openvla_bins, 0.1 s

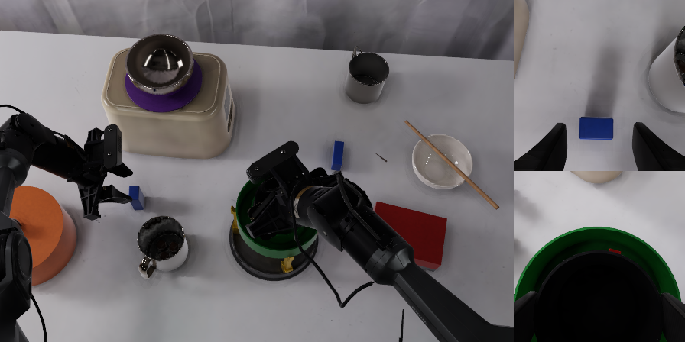R 39 47 863, -28 0 96, 84 -49 24, 86. L -240 26 974, 52 34 79, 9 89 -44, 46. Camera 981, 0 -44 -90

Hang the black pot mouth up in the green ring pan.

128 129 130 128 128 128 116 128 128 128 128 128 128 118
